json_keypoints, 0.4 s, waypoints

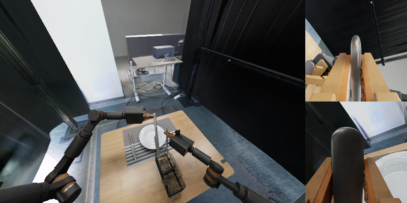R 486 -86 206, 68 73 -9, 56 -59 -59, 17. L 523 -2 319, 7 -99 -9, -30 -11 95, 6. Base. Camera 145 -1 741, 77 0 -64, 0 -100 0
{"right": {"points": [404.9, -174.2, 216.3, 475.9, -75.7, 216.8, 496.4, -97.2, 195.3]}, "left": {"points": [514.4, 117.2, 330.7, 519.1, -3.3, 331.5, 526.9, -0.5, 307.2]}, "base": [0.0, 0.0, 0.000]}

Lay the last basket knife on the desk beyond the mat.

{"right": {"points": [469.1, -176.7, 319.6, 542.7, -83.6, 299.4, 551.0, -95.3, 285.5]}, "left": {"points": [514.3, 116.9, 330.7, 519.9, -3.3, 328.8, 526.0, -1.1, 309.9]}}
